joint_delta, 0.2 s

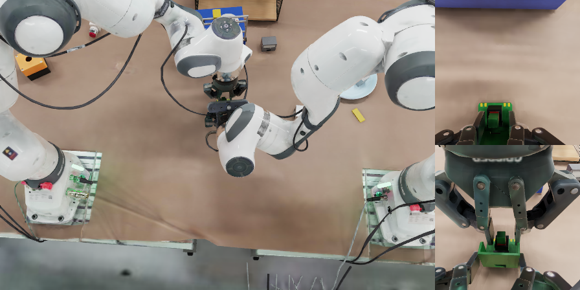R joints 55 36 25 -121 -97 122 146, 245 25 22, 76 12 -64, 16 -99 1, 50. L joints -35 29 -25 -122 18 148 -81, 279 25 34, -2 0 -100, 18 -98 0, 29. Camera -250 19 1061, 34 2 -94, 6 -100 0

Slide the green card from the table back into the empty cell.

R500500500500500500500460 L526446469481466460522501
